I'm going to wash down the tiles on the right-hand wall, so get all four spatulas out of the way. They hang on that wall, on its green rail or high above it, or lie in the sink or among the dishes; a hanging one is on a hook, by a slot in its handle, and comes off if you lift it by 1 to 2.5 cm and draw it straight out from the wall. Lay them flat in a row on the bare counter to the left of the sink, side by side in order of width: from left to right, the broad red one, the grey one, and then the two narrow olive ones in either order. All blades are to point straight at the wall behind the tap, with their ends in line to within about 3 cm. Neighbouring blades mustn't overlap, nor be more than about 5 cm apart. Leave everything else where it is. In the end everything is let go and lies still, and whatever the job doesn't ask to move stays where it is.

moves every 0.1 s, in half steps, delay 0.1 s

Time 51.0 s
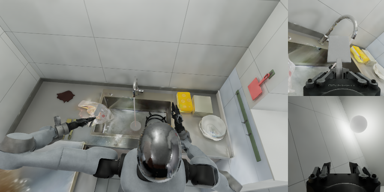C555 R554710381477417551528444422045e623762270 L416756379572538558567441456014e382652290

R569484509506510520500 L440526497497492512490
R569484509506510520500 L440526497499492512490
R569484509506512520500e469522490 L440526497499492512490
R567482507506512522500e463526491 L441528495497492512490
R571482508506510522500 L442526497499492512490
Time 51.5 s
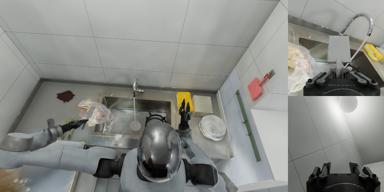C555 R570706383496413549529452417045e619766269 L403762378564545562575446462014e382653290

R569482509506510520500 L442526497499494512490
R569480509506512520500 L442526497497494512490
R571480506506512522500e462524503 L440526497497492512490
R569480507508512519500e458526505 L442526497499492512490
R571482508506510522500 L442528497499492512490
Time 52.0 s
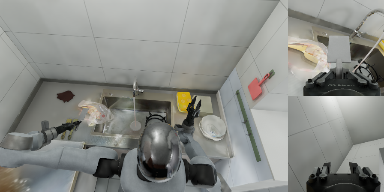C555 R588701385517412543529462412045e611771270 L389769378555552565583454468014e381654292

R571480508506510522500 L440526499497494512490
R569478507508510519500 L442526499497494512490
R569478509508512519500 L442526499497494512490
R571478508506512520500e458522527 L442528499497494512490
R569478507506512520500e456520530 L442526499499492514490
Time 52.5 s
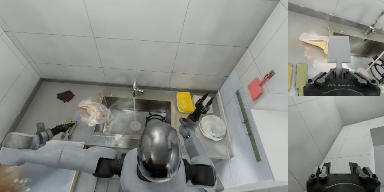C555 R607695388539415536526473407045e603775276 L373776378544559567589463475014e379657293

R571480506508512521500 L442526499499492514490
R569478509508512521500 L444528498497494512490
R569478509506510520500 L442528501497494514490
R571478508506510520500 L442528501497494514490
R571480506508512521500 L444528500497494514490
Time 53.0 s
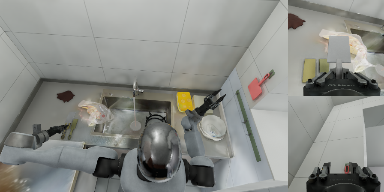C555 R625690390558423527521482404045e596778286 L358784378532565569595473481014e378661295

R569480507508512521500 L444528502497494514490
R569480509506512520500e496492556 L444526504499496514490
R569478509506512520500e503488558 L444526504499496514490
R567474507508512519500 L444526504497494514490
R569476507508512519500 L442526507497494514490
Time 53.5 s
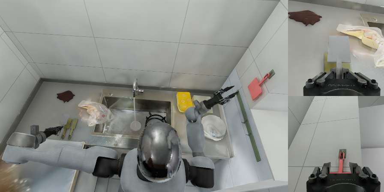C555 R643685392574434516513491401045e593777300 L344792378520570568598485487014e376666297

R567480509506510520500 L446526506497496514490
R561484507505508518500 L452524504499496512490
R542486505505506512500e509482539 L464514505499496508490
R535490505503506510500e512482531 L472512504499498508490
R528488504503506508500 L474510506499498508490
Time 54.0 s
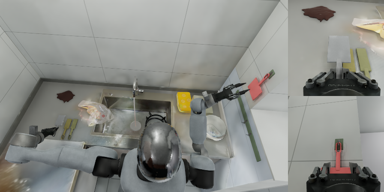C555 R656682394583445508507497400045e592773313 L334797379511573568599493491014e374671298

R526490504503506508500 L478510504500498506490
R522494502502504506500 L482508503
R518496503500502504500 L484506501500500504490
R514498501500502504500 L488504501498500504490e501500510
R512496503500502504500 L488504501
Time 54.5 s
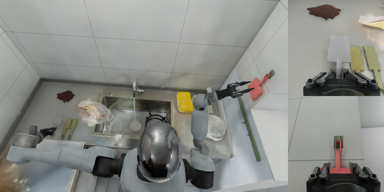C555 R662680394586449504504498400045e592771318 L330800379507574567600497493014e374673299

R512496503502502504500e511490511 L488502505500498504490
R512498501502502504500e513490511 L488502505
R510494501 L494502504
R504496502 L496502502
hold
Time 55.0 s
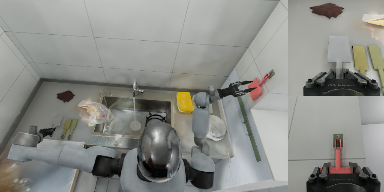C555 R664679394587451502503500400045e594769320 L328801380505574567600499494014e374674300

hold
hold
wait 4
R519476507500502502484 L500522502
R535452509500502502484 L502546502
R532452503502502502489 L502544500
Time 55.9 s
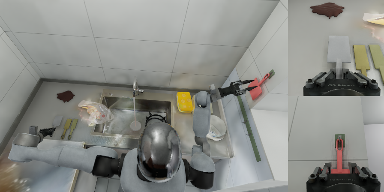C555 R667675396588452503503499400032e595767322 L328806380506574567600498493014e373677300

R528474498 L498526500
R526486500 L492516505
R524488496 L498516502
R516492497 L498512500
R508498497500502500470 L496502500502500502516
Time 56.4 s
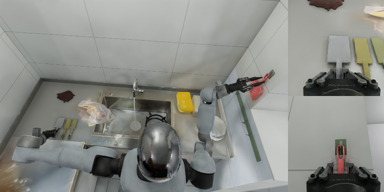C555 R672670396588452502502500400030e598764326 L328811380506574567600498493014e372682301

R506498498500502500470 L498500502502500502516
R504498498500500500481 L498502498500500502514
R502500498500500500487 L500502498500500500505
R502500496500500500487
R502500496500500500487
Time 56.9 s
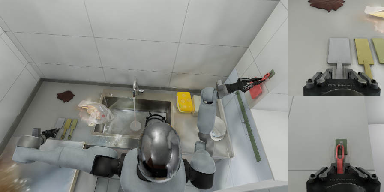C555 R673670396588452502502499400014e599763326 L328811380505573568600499493029e372682301

hold
R500488498 L501472492
R500476498 L501442486
R498476498 L497450488
R482482501502498500490 L507456487
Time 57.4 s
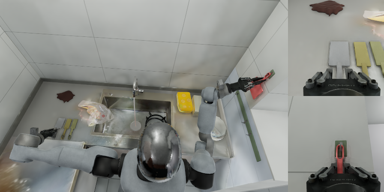C555 R673668396588452502502499400014e599763326 L327804379505573568600500493029e373676300

R470490504500494500490 L515450485
R464490505502494500490 L505438488
R470494502502494500490 L507450489
R480498504 L509476491
R484498503 L506478496
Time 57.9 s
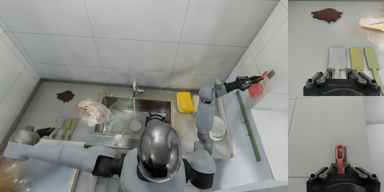C555 R668666396588453504505500400014e598763327 L328791376505573568600500493029e376665300

R482500505498496500490 L508478493
R480500504 L502472494
R482500501 L504478496
R486500503500498498490 L504484498
R488500503 L504486498
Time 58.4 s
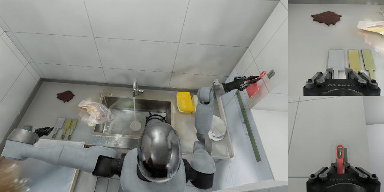C555 R665666397588453506507499400014e597764327 L329787374505573568600499493029e378661299

R488498501502498500490 L502486496e507486508
R488498501 L502486496e509484507
R488498501502496500490 L502486498
R490498503 L504488502
R492498503 L502492502
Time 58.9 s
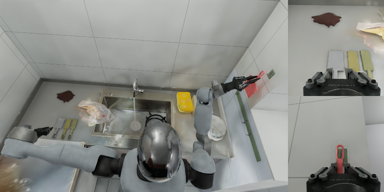C555 R664666396588452507508500400014e596764326 L329784374505573568600499493029e379658300

R494500502
R494500502
R494500502
R496500502
hold
hold
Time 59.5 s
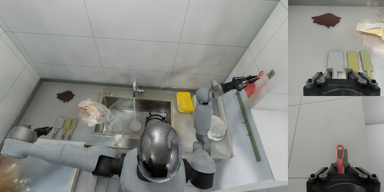C555 R663666397588452508509500400014e597766324 L330783374505573568600499493029e380657300

hold
R470508498501494488490 L520492500500502496500
R441518495504488474490 L540484499501504492500
R431528493504488470490 L550478500503506492500
R433526489504488470490 L550482496501506492500
R431522491502488470490 L550482496501506490500
R433524489502490470490 L550480496501506490500
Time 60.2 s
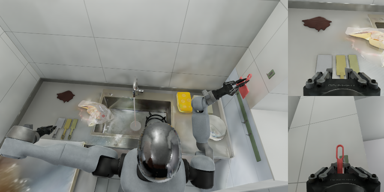C555 R648670395574434514519501402014e600771311 L340779374513572569599493489029e382653299

R433524489502488472490 L548482496501506490500
R433524491502488472490 L548482496501506490500
R431522491502490472490 L548482496501506492500
R433524493502490472490e512504455 L548480496501506492500
R433526493500490472490e509504457 L550480496501508490500
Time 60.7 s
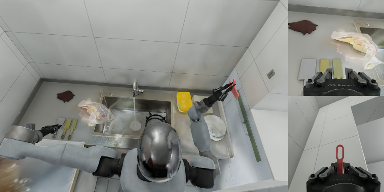C555 R630676393553417518530498405014e606772297 L352773373523569569597485483029e384649297

R437526493500492472490 L550482498501506490500
R435524491500490472490 L548480498501506492509
R433524493498490472490 L552478500503506490509
R431524493498492474490e504500472 L550480500503506490514
R433524493500492474490e498504476 L550482498501506490510
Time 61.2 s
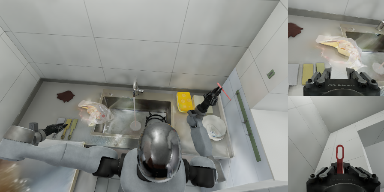C555 R612681390528406522537490408014e611771288 L365768373533565568594477477038e387645295

R437526493500492476490 L550480498501508492507
R437526491500492474490 L550478500503508492500
R433524491498490474490 L550478500501506490500
R435524493498490474490e504498480 L550480498501506490500
R433522491498492474490e497502482 L550478500503506490500
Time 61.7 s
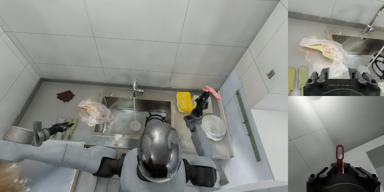C555 R594687388503403523542481411014e613770283 L378762373542561567591469471046e389642293

R441524493498494478490 L550480500503508490500
R437522491498492476490 L550478500501508492500
R433522491498492476490 L548478498501506492500
R433522489498492476490e509494489 L550478498501506490500
R431522489498490476490e505496492 L552480498501506490500
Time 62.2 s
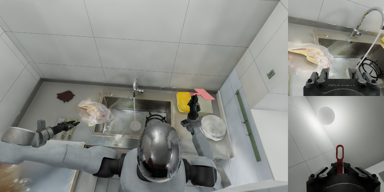C555 R574693385478405524543469415014e615769280 L391756372552556565585461465046e391639291

R435520491498492476490 L550480500503506492500
R435520489498492476490 L550480500503508490500
R433520487498490476490 L552478500503508490500
R433520489498490476490 L548478500501506490500
R433518489498492476490 L550478498501506490500
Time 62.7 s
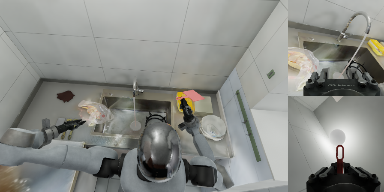C555 R559698383459412523542459419014e618767279 L403751372559550563580456460046e392638289

R433518489498492478490e508494503 L550478498503506492500
R431518487498490478490e506496506 L550478498503506492500
R433516489498492478490 L550478500501508490500
R433516489498492478490 L550478500501508490500
R435516487498490478490 L548478500503506490500
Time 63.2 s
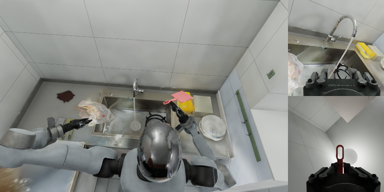C555 R540704381440423522539448424014e620765281 L415745372567544560574450454046e393636288

R433518487500490478490 L550478498503506490500e499502482
R433516487500492478490 L552478498501506490500e499502482
R433516489498492480490 L550480498501508492500
R433516487498490480490 L550480498501508492500
R433518487498490480490 L550478498501506490500
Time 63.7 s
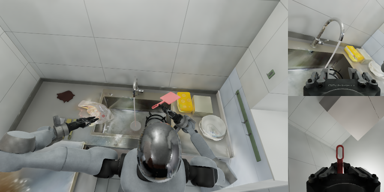C555 R521711378423439517533438429014e622764285 L429739371574537556566445449046e393636285

R433516487500490480490 L550478498503506490500
R433516489500490480490 L550478498503508492500
R433514489500492480490 L552478498503508490500
R433514489498492480490 L550478498501506490500e493510485
R433514487499490482490 L550480498501506490500e491512483
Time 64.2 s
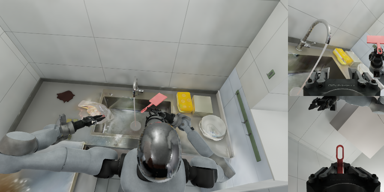C555 R503717375411455512526431433014e621763293 L441733371580529552558440445046e393637284

R433514487501490482490 L552480498503508490500
R433516489500490480490 L552480498501508490500
R433514489500490480490e494488555 L550480498501506490500
R433514489501492482490e497484560 L550478500503506492500
R437514489501492484490 L548480498501506492500
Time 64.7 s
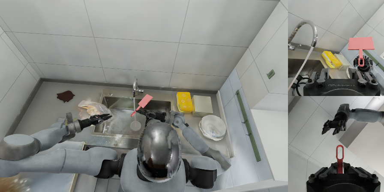C555 R486723373404472505518426435014e619763303 L454728371585521548549437440046e391639282

R459506493501494490490 L530488500502504494500
R468504497501494492490e501482540 L524492500502504494500
R468508501501496490490e505476542 L524490500
R470510498501496490490 L524490500502502496500
R476506500501498492490 L520492498500502496500e492512495
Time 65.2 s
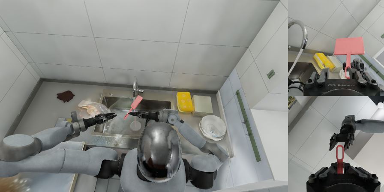C555 R477725371402481500514424436014e618760313 L460725370587517546545436438046e390640282

R480504500502498494490 L516494501500502496500
R484500501e508476529 L514494499
R486500501500498498490e514470531 L512498499502502498500
R492506503500498494490 L510498499
R492504505 L508498501
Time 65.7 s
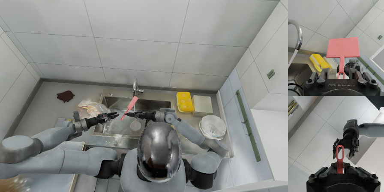C555 R471726370401486498512424436014e618756319 L464723370588514544542434437046e389642281

R492502505502500496490 L508496501500502498500
R492500503e507482517 L506498502
R496498504e510478519
R498502504 L502500500
R500500504
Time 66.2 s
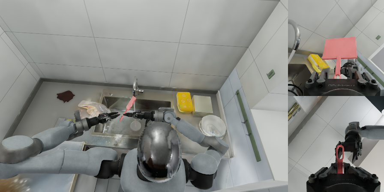C555 R470728370401488497511424436014e618753322 L465722370589513543541434437046e389643282

R502496506
R502496506
R502496506
R502496506
R502498504
R502498504
hold
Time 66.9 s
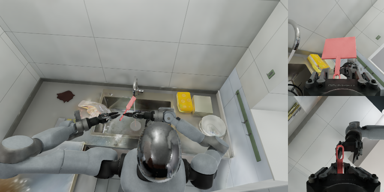C555 R470727370401488498511424436014e618753322 L465723370589514543541434437046e388643282

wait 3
L517504511500508500489
L534506519500514498489
L534506521502514498491
L525506516502510500500
L519506513500508500500
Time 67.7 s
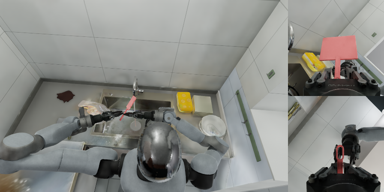C555 R470727370401488498511424436014e618753322 L472723374593512536535434433035e384649286

L517506511500508500500
L509504507
L506502506
L508504503
L512504503
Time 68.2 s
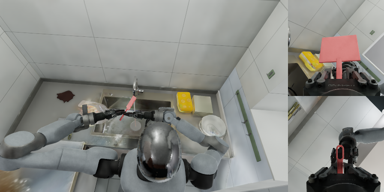C555 R470727370401488498511424436014e618753322 L475724375594512533533434432035e381653289

L514504501
L514502501
L510502499
L506502500500502500465
L502502498500500500465
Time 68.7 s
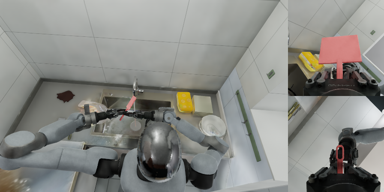C555 R470727370401488498511424436014e618753322 L477724376594512533532434432024e381654290

L500502498500500500477
L500502500498500500487
L500502500498500500487
L500502500500500500487
hold
